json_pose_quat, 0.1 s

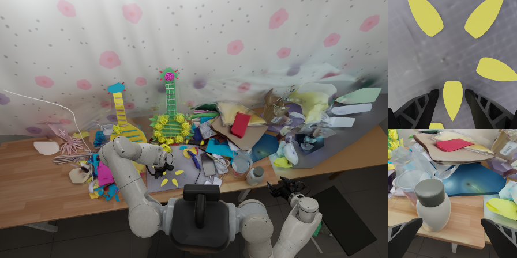R 253 -410 155, 75 31 -58, 38 -93 0, 82. L 352 238 12, 0 0 -100, -96 30 0, 36. Camera -153 11 1331, 53 2 -85, 3 -100 -1
{"right": {"position": [0.253, -0.410, 0.155], "rotation": [0.089, -0.873, -0.169, -0.449], "gripper": 0.082}, "left": {"position": [0.352, 0.238, 0.012], "rotation": [0.001, -0.594, 0.805, 0.000], "gripper": 0.036}}

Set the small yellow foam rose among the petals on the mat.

{"left": {"position": [0.353, 0.238, 0.022], "rotation": [0.000, -0.604, 0.797, 0.001], "gripper": 0.037}}
